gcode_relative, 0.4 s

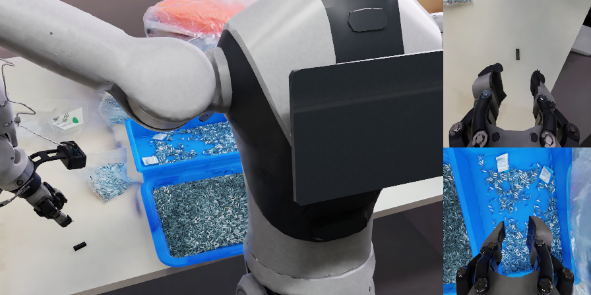R 513 34 119, 12 56 -82, 98 -21 0, 34. L 247 431 114, 12 -41 -90, -96 -28 0, 39. Camera -669 402 902, 76 -27 -58, -34 -94 0

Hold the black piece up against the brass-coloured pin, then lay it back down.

M2
